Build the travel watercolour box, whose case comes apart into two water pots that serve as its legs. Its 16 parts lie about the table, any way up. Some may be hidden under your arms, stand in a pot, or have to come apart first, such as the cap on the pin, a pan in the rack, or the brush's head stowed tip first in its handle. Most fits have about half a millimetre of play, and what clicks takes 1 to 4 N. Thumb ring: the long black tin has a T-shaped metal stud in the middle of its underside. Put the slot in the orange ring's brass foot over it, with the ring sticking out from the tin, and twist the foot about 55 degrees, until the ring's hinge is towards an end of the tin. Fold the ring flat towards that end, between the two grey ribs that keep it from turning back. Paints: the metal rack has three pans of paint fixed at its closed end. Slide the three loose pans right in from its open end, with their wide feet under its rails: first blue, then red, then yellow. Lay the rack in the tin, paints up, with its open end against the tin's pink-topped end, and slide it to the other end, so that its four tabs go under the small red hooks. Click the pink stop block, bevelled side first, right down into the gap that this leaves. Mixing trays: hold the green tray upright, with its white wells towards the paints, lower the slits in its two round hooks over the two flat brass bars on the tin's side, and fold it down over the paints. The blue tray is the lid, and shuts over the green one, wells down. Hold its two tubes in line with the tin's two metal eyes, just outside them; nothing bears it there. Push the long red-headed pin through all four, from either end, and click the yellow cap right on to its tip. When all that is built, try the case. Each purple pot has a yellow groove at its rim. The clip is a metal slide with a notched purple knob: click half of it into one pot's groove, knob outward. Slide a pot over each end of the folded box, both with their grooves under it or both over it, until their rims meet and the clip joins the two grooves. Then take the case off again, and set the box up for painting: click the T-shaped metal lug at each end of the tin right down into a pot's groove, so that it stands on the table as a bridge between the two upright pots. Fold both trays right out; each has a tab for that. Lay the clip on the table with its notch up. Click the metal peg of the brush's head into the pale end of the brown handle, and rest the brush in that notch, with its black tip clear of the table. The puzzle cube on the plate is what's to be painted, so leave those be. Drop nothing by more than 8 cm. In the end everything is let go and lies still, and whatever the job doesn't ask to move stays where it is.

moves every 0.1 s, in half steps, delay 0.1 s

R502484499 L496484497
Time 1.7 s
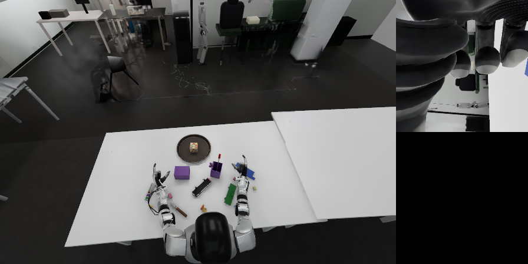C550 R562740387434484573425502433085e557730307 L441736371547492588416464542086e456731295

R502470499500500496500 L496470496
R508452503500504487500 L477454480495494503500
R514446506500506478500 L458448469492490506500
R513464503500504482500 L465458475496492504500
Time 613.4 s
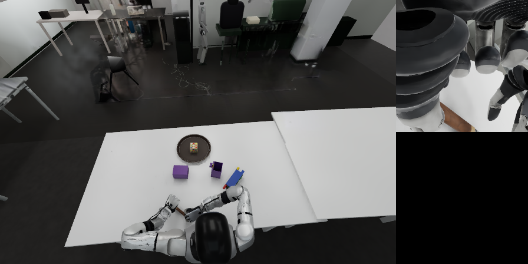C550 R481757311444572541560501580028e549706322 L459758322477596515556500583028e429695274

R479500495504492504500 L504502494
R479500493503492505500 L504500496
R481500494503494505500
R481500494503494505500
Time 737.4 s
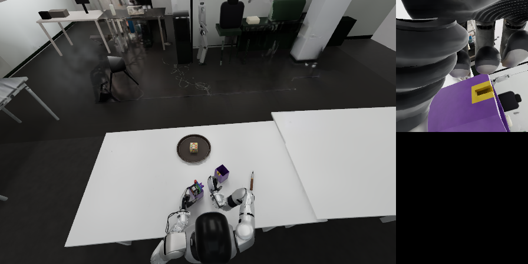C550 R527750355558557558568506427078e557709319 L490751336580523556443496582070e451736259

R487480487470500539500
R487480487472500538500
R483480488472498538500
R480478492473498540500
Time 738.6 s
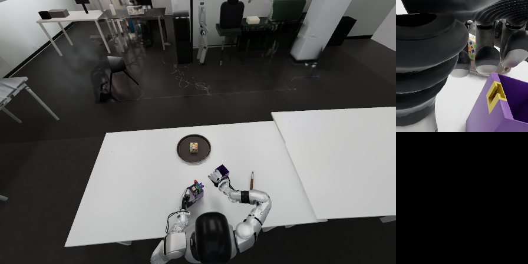C550 R521742352505599515560508421051e574703312 L490751336580523556443497582070e451736259

R472482498472498538500
R472482498471496537500
R473484500471498537500
R474484497471498537500
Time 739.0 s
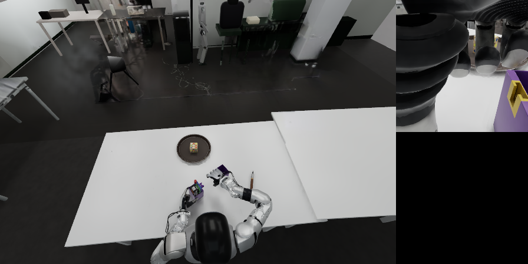C550 R517740352485599497559507420051e575704311 L490751336580523556443497582070e451736259

R473484495472498538500
R473484495474498537500
R473484495474500537500
R474484493474500537500
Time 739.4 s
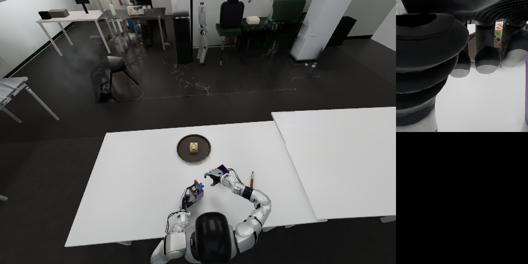C550 R513739351465591479558504419051e575706311 L490751336580523556443497582070e451736259

R482486495482500527500
R483484497487500522500
R484486495487498520500
R483488493486498521500
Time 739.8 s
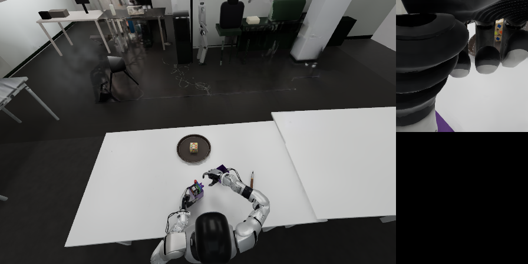C550 R510738350452582469557503418051e574709311 L490751336580523556443497582070e451736259

R486488494489500519500
R486488494490500516500
R486488494492500515500
R486488494492500515500
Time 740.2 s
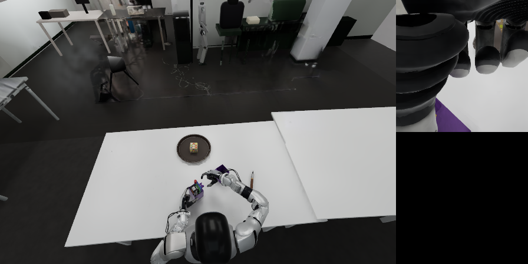C550 R508738349445575463557502418051e573710311 L490751336580523556443497582070e451736259

R491490495496500511500
R495492498499500507500
R498492501
R498494501
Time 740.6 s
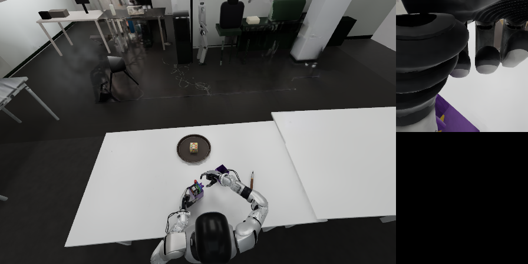C550 R507737349442572461557502418051e573711311 L490751336580523556443497582070e451736259

R497494499
R497494499
R497494499
R497496499
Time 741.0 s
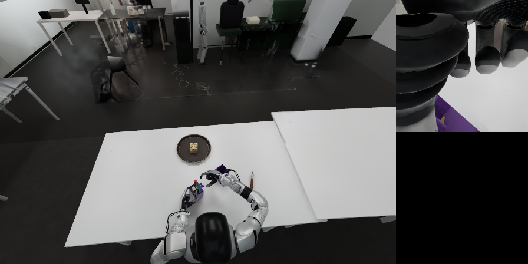C550 R507737349441571462557503418051e573712311 L490751336580523556443497582070e451736259

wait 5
R496506497
R490512494
R491512495
R494514496
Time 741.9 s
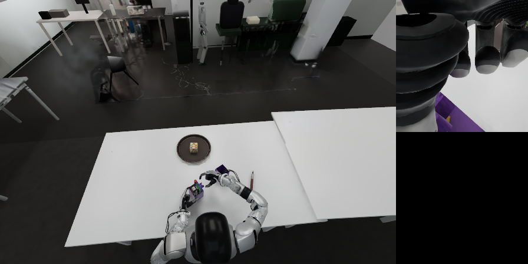C550 R505737348440570461557504418050e573712311 L490751336580523556443497582070e451736259

R496518496
R493518495
R493518495
R493518495
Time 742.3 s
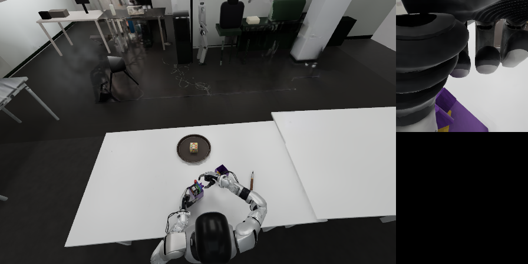C550 R504739347440570461557503418050e572714311 L490751336580523556443497582070e451736259

R496516496
R499512498
R502508499
R502506499500500496460
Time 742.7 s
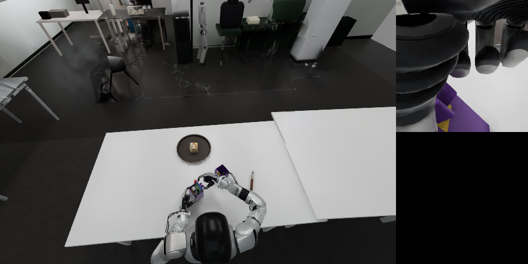C550 R503740346440570461557503418050e571714311 L490751336580523556443497582070e451736259

R502506499500498496460
R502506499500500496477
R503506501501500497478
R503506501501500497478
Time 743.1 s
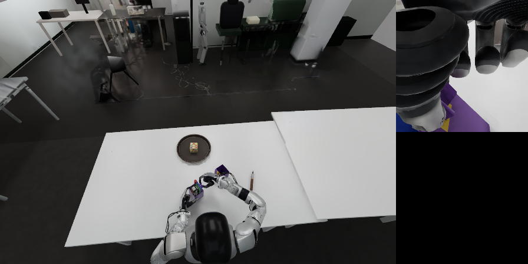C550 R503740346440570461557503418025e571714311 L490751336580523556443497582070e451736259

R503504501499500498478
R503504501
R503504501
R503504501
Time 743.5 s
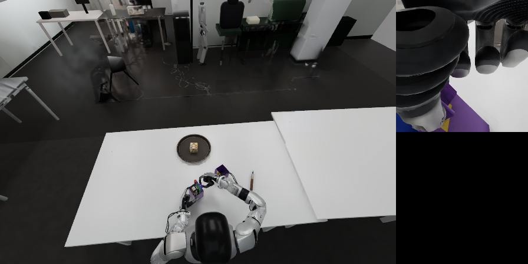C550 R503740346441570461558504418025e571714311 L490751336580523556443497582070e451736259

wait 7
R500500500 L498504501
R500496500 L498506501
R500492500 L498508501
R500488500 L497510499
R500486500 L497510499
R500482500 L496510502
R500478500 L496510502
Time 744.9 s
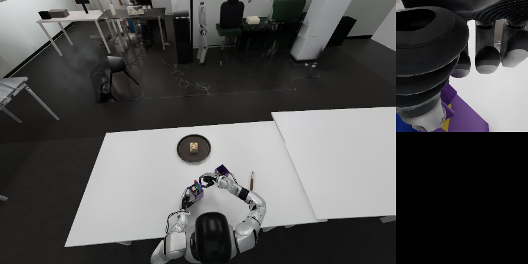C550 R503740346441571461557502418025e571714311 L490751336580522556443496582070e452736259

R501476502 L496510502
R501474502 L496510500496496502490
R498472501504498504490 L496510500496496502490
R496472502506498504490 L494510501496494502490
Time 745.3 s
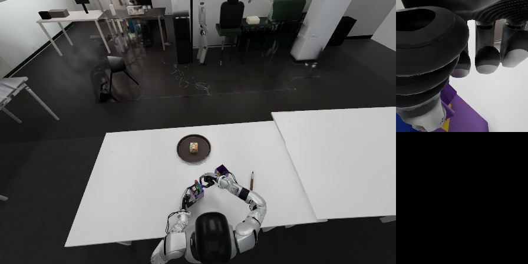C550 R504740346442571460556500417025e572713311 L490751336580521555444496583070e452737259

R496472502506496504490 L494510501496494502490
R495472503507496505490 L491510500496494502490
R494472501508496507490 L491510500496494502490
R495472503508496507490 L491510500496494502490
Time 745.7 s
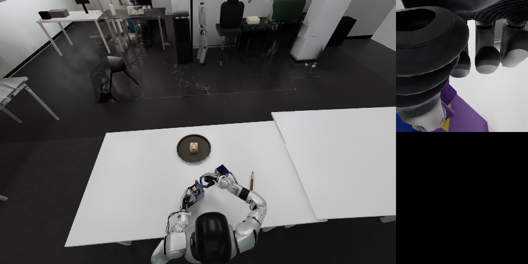C550 R504740346443572460556499417025e572713311 L491751336581521555444496583070e452737259

R493472504508496507490 L491510500496494502490
R492474502506496508490 L489510501496494502490
R492476502505496506490 L487510502497494504490
R491476504505498506490 L487510502496494504490
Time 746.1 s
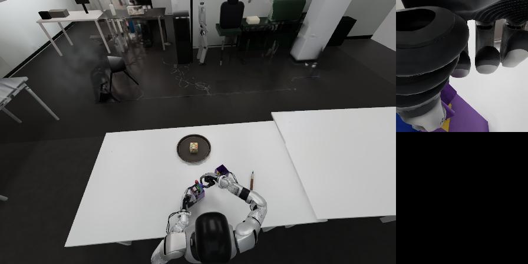C550 R504740346443572460557498418025e572713311 L491751335581520555445497583070e452737259

R493480504505498506490 L486512503496494504490
R492484502505498506490 L487514502496494504490
R494488501504500504490 L487516500493494504490
R494492501 L488518499493494504490
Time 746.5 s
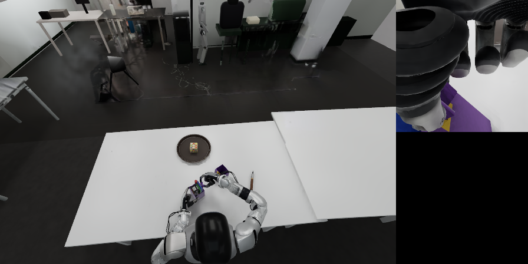C550 R504738346442571460557500418025e572712311 L491750336581519556444496583070e452737260

R496494502 L488518499493494504490
R498496501 L488518499491494504490
L488520499491496504490
L490520498493496504490
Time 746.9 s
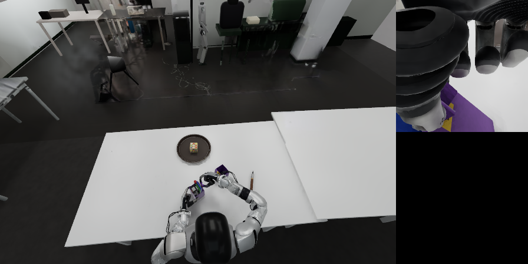C550 R504737346442571460557501418025e572712311 L491750336580519556444495582070e452737260

L490518498493494504490
L489518496493494504490
L489518496491496504490
L489518496493496504490
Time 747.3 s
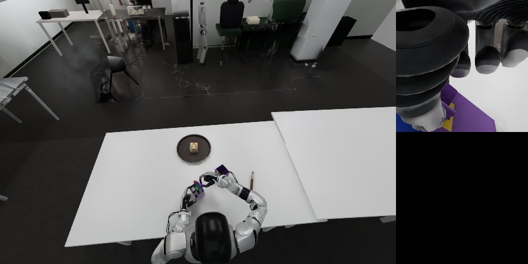C550 R503737346442571461557502418025e572712311 L491750336580519556444495582070e452737260

R501502502501500497490 L489520496490496507490
R501500502 L487520497487494511490
R501500502504500494490 L487520495487496513490
R500502500504500494490 L488520495487496513490
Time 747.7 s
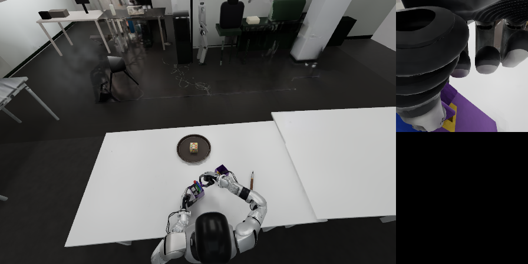C550 R503736346442571461558502418025e572712311 L490751336580523556443495582070e452737260

R503502501502502490490 L488518495487496511490
R504502503501502488490 L490520494487496511490
R505502502501500497490 L491518495490496507490
R508504503503500505490 L491520495492498506490
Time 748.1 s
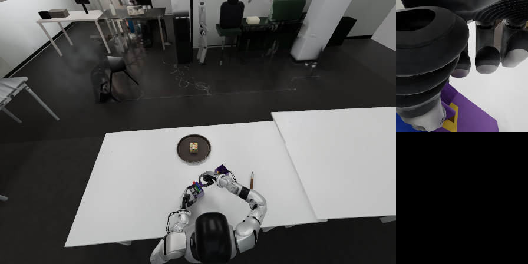C550 R502735346444573461558501419025e572711312 L490750336578527556443495582070e451736260

R506502504504502503490 L491520495492498506490
R504498504502502495490 L491518495493496504490
R504498504500502496490 L491518495491496504490
R506498504497502499490 L491520495491496504490
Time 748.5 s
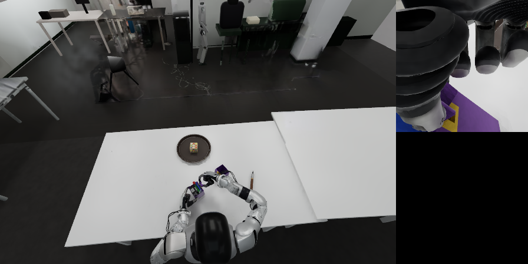C550 R502735346443573461558502419025e572711312 L490750336578527556443495582070e451736260

R507500505 L490520494491498504490
R507500505 L490520494491498504490
R507502505 L490522494491498504490
R507502505 L490522494491496504490
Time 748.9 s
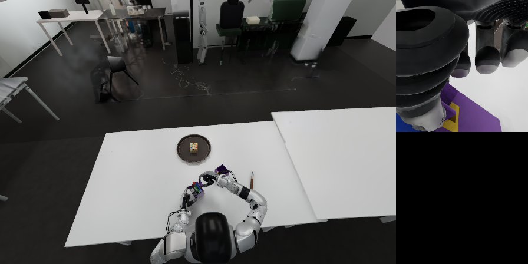C550 R502734345443572461558502419025e572711312 L490750336578527556443495582070e451736260

R507502505 L490522494491496504490
R507504505 L490522494491496504490
R504504504 L490524494491496504490
R505504506 L490524494491496504490
R504504504 L488522495491496504490
R504502504 L490522494491498504490
R506502504 L490522494491498504490
R506504504 L490522494491496504490
R504504504 L490522494491496504490
R504502503504502496490 L490522494489496505490
R501500502510502493490 L491520495489496505490
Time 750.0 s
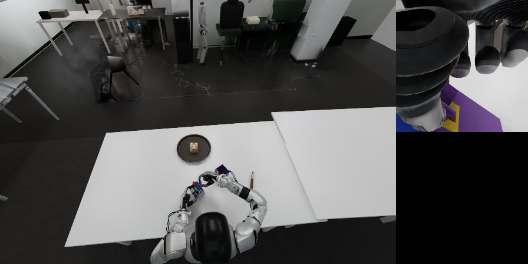C550 R502734345443572460558502419025e572711312 L490750336578527556443495582070e451736260

R500498500513502491490 L491518495491496504490
R496496497517502489490 L491518495492496502490
R499496498515502490490 L491518495494496501490
R499496498512500492490 L492516497494498501490
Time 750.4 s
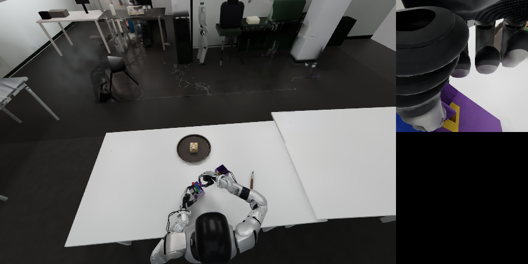C550 R502733345445576465558504419025e572710312 L490750336578527556443495582070e451736260

R500496500506500495490 L492516497494498501490
R501496502504500496490 L492518497494496501490
R501496502501500497490 L491520495494496501490
R502496504 L491520495494496501490
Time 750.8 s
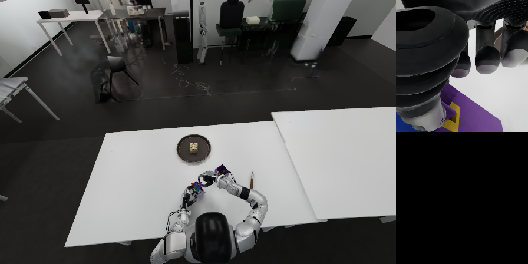C550 R502732345446578467558505419025e572709312 L490749336579526556443494582070e451736260

R502494504498502501490 L491522495493496499490
R504492504496502502490 L491522495491496500490
R504494504 L491522495492496502490
R503496505 L490524494490496503490
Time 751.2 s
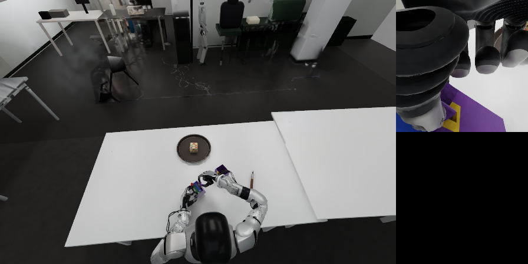C550 R502731344446577466558505419025e572709312 L491749336579523557443494582070e451737260

R503498505 L488526495491496504490
R503498505 L488526495489496505490
R503498505 L488526495488496504490
R503498505 L490526494488496504490
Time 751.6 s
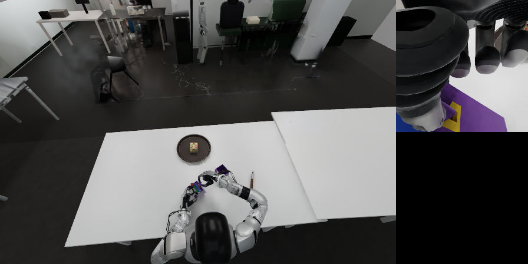C550 R502731344446576465558504419025e572709312 L491749336579523557443494582070e451737260

R503498505 L488526495489496505490
R503498505 L488524495489496505490
R503498505 L488524495489496505490
R503498505 L488526495489496505490
R502498504 L488524495489496505490
R502498504 L488526495489496505490
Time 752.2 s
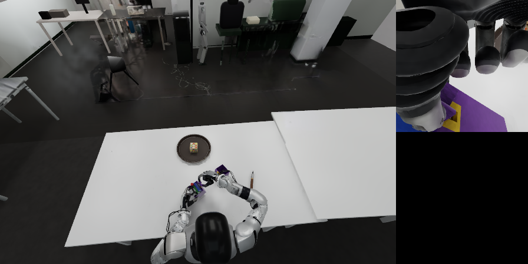C550 R502731344446576465558504419025e572709312 L491749336579523557443494582070e451737260

R503498505 L488526495489496505490
R497502499500500500490 L488522495489496505490
R493504495 L488520495489496505490
R490508494498500501490 L488516495491496504490
R488512493497498504490 L491512495491496504490
R491514495496498506490 L493512495492496502490
R496518496493498508490 L496510496492498502490
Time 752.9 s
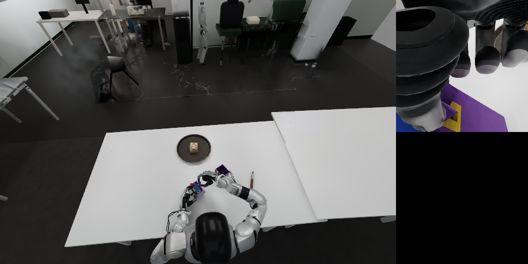C550 R501732344445575464558504418025e571710313 L490749336578526557442494581070e451736260

R499516498491496509490 L496508496
R501516502491496509490 L496506497
R504516503488498508490 L498504496
R507518505488498508490 L499504498
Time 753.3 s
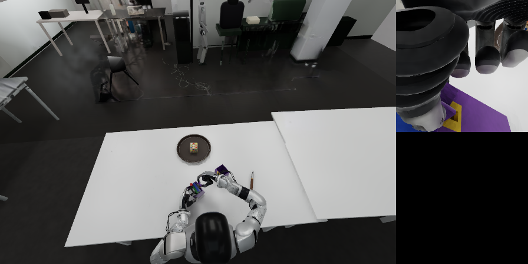C550 R501733345442571461559504419025e571712312 L489750336577528557442495581070e451736260

R509518505488500508490 L501504497
R509518505490500507490 L501504497
R509518505491500504490 L499508498
R508520503491500504490 L498510496
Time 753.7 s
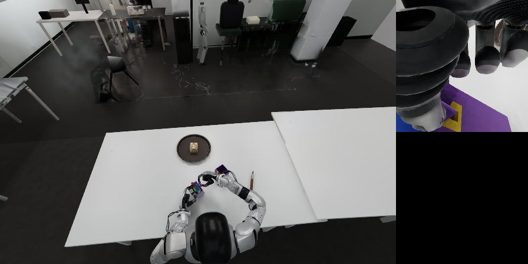C550 R501734346438566457560504420025e571713311 L489751336577528557442495581069e451736260

R507520501492502502490 L498510496
R504518500494502501490 L500512496
R504514500 L499510498
R504514500495504498490 L498508496
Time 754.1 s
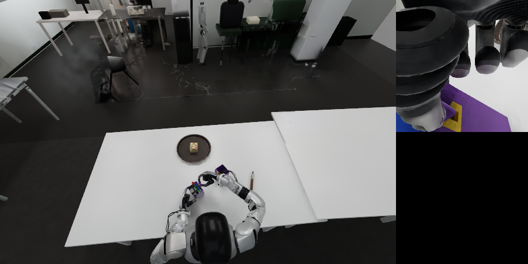C550 R502735346437564455561504421025e571714311 L489751336578527557442495581069e451736260

R504514498495504498490 L498508496
R504514498495504498490 L498508496
R504514498 L498508496
R504512498 L498508496
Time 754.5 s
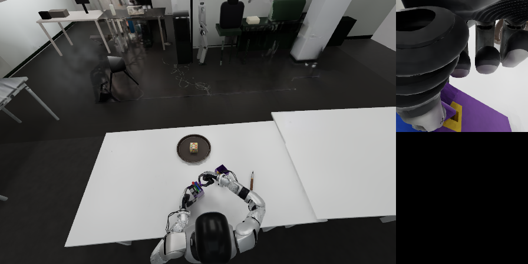C550 R502735346437563455560504420025e571715311 L489751336578527557442495581069e451736260

R504512498 L498508496
R504512498 L498508496
R504510498 L498508496
R504510498 L498508496
R504510498 L498508496
R504510498 L498508496
R504508498 L498508496
R501508497 L498508496
R501506497 L498508496
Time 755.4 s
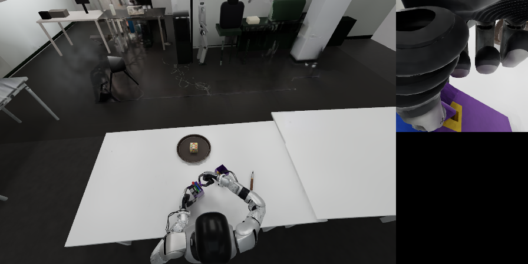C550 R502735346436563456559504420025e571715311 L489751336578527557442495581069e451736260

R501506497 L498508496
R501506497 L498508496
R501506497 L498508496
R501506497 L498508496
R501506497 L498508496
R501506497 L498508496
R501504497 L498508496
R501504497 L498508496
R501504497 L498508496
R501504497 L498508496
R502506499 L498504496
R502506499 L498502496
R501506497 L498502496
R501508497 L498500496
R501510497 L498500496
R501512497
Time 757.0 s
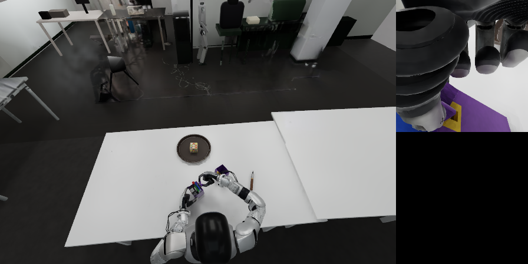C550 R502736346436563456559504419025e571715311 L489751336577528557442495581069e451736260

R501514497
R501516497 L498502496
R502516499 L498504496
R502518499 L498506496
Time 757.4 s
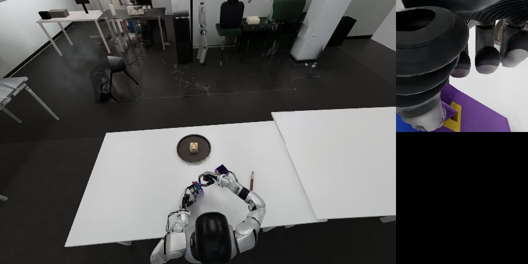C550 R502736346435562456559505420025e571715311 L489751336577528557442496581069e451736260

R502518499 L498508496
R501516497 L498512496
R501516497 L498512496
R501514497 L498512496
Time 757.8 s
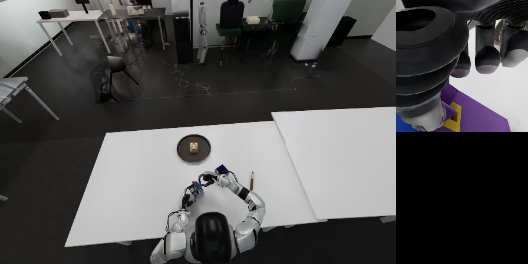C550 R502736347435562456560506420025e571715311 L489751336578527557442496581069e451736260

R503514496 L498512496
R501514497 L498512496
R500514496 L497512495
R500514496 L497512495
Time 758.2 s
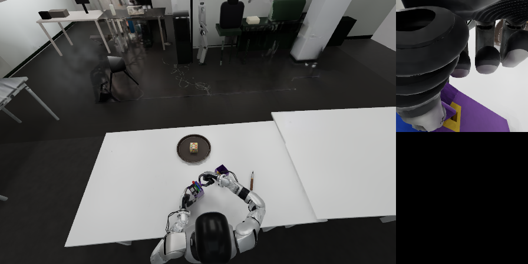C550 R502736347435562456559506420025e571715311 L489751336578526557442496581069e451736260

R500514496 L497510495
R500514496 L497510495
R502514495 L497512495
R500514496 L497512495
R500514496 L497510495
R500514496 L497512495
R502514495 L497512495
R502514495 L497510495
R500514496 L497512495
R502512499 L498512496493498504490
R504512500497498495490 L499512498491498504490
R506512504497498495490 L500512500487498506490
R504510504497498495490 L500512500486498507490
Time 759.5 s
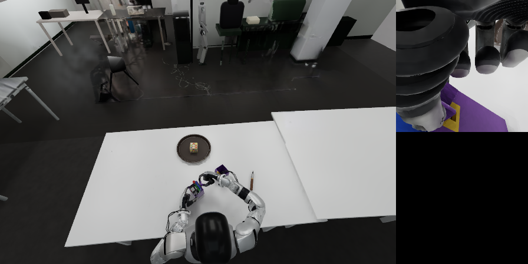C550 R503737347435562456559504419025e571715311 L490751337578528556443496582069e451736261

R502504504 L499512498484496508490
R500498504499496498490 L499512498484496508490
R500496504 L497514499486496507490
R500494504 L497514499485496505490
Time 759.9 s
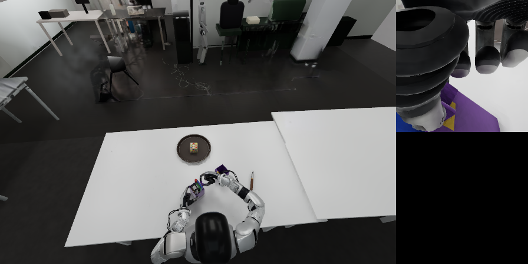C550 R504739349437563455558501419025e570716311 L490751337577535554443497582069e451737263

R499492503 L496514497487496504490
R497490504500496500490 L496514497488496504490
R496490502 L497514495490496503490
R498490501 L497512495492498502490
